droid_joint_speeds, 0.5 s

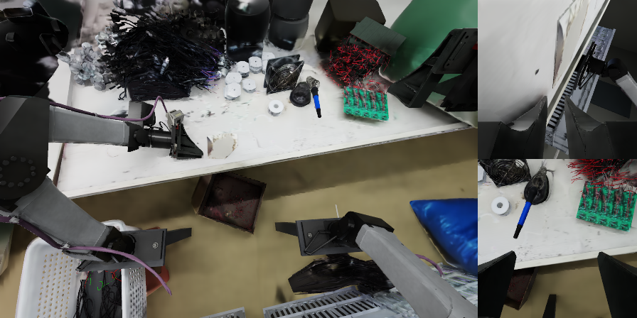R joints -17 57 75 -51 -13 -8, 270 -357 307, 85 -2 -53, -2 -100 0, 87. L joints -9 115 48 -1 64 -29, 273 106 16, 2 -92 -40, 10 -40 91, 18. Camera 56 -4 551, 33 -4 -94, -6 -100 2

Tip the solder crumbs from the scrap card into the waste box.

[0.00, 0.00, 0.00, 0.00, 0.00, 0.00, 0.00, 0.18, -0.29, 0.16, -0.87, 0.03, 0.43, 0.55]
